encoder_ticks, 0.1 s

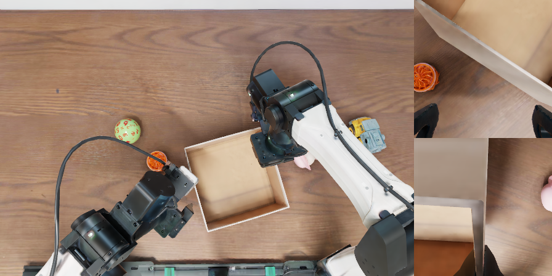R joints 27 96 79 -78 -2 11, 247 -117 137, -8 -1 -100, 27 -96 -1, 3. L joints -46 46 38 -47 -1 -1, 165 94 147, 44 -38 -82, -68 -74 -2, 74. Camera 34 34 879, 33 -1 -94, -1 -100 1
2355,3143,2949,1166,2027,2173,3,1528,2567,2480,1513,2034,2042,74

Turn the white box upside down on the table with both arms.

2350,3084,2893,1209,2047,2230,2,1509,2680,2586,1485,1973,1923,63
